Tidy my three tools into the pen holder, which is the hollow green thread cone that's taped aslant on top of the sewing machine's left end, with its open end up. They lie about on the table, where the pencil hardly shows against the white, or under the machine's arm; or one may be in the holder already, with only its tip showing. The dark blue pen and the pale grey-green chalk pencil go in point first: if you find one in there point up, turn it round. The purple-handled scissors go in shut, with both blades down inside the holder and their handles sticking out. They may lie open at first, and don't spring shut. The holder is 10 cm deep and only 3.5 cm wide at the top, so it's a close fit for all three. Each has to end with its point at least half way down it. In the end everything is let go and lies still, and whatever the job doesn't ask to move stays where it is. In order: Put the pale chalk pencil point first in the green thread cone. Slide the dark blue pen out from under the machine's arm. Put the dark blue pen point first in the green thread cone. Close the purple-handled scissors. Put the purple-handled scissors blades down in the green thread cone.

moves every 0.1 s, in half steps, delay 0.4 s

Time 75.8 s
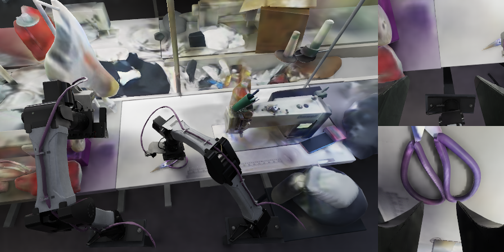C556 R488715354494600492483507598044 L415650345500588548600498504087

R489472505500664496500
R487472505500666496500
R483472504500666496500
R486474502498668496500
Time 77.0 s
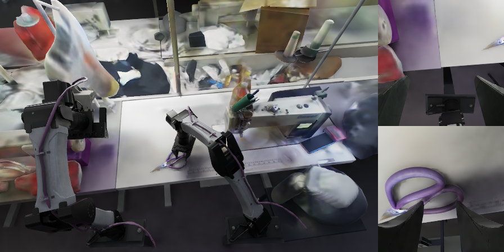C556 R491719353498600491589498454044 L415650345500588548600498504087

R502438518517548492500
R498442520519528496500
R496444518518514500500
R494444515518508502500
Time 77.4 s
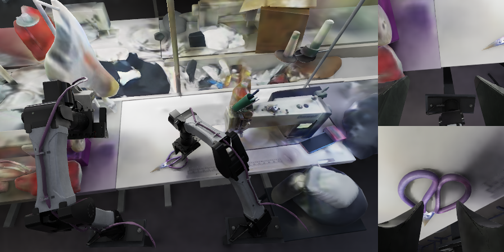C556 R491716354501600491558492419044 L415650345500588548600498504087

R492444515518504502500
R492444513516504502500
R494450513516502502500
R490462513512500503500
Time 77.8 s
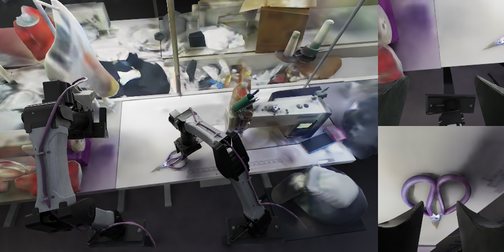C556 R492716354503600492548491413044 L415650345500588548600498504087

R493482505506498503500
R494496499
R496504496
R498504496
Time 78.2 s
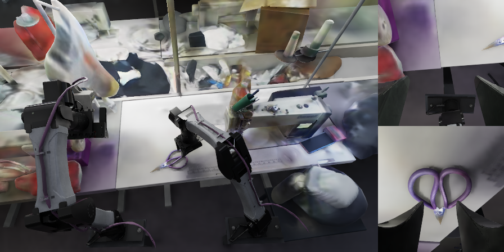C556 R492709356502600499546498411044 L415650345500588548600498504087

R498504498
R500504498
hold
hold
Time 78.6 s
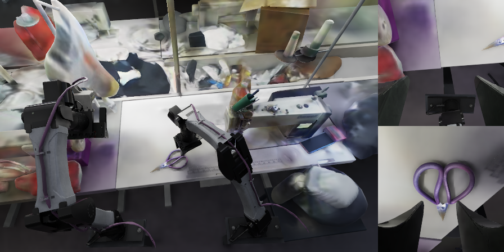C556 R491709356502600500546499411044 L415650345500588548600498504087

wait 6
R497526494500504500500
R495544489
R498556480498506498500
R502538480496506498500
R502530486498508498500
R501528494500508500500
R503530490498506498500
